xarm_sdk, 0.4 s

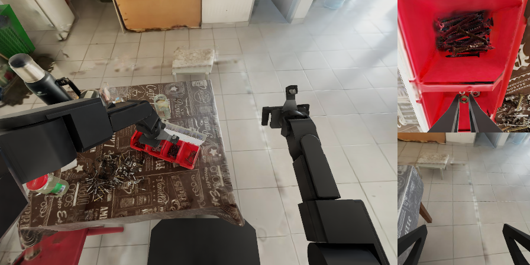R 612 -267 188, 83 -8 -55, -2 -99 13, 99. L 550 199 43, 0 1 -100, -94 34 0, 12. Base. Camera 219 25 704, 50 0 -87, 0 -100 0
right.set_servo_cartesian([612.0, -266.9, 188.4, 166.9, -55.6, 10.0])
right.set_gripper_position(841)
left.set_servo_cartesian([550.3, 199.3, 42.6, -180.0, 0.4, -110.0])
left.set_gripper_position(101)
base.move(0.0, 0.0, 0.0)

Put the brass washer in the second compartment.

left.set_servo_cartesian([548.8, 199.8, 40.9, -180.1, 0.5, -110.1])
left.set_gripper_position(0)
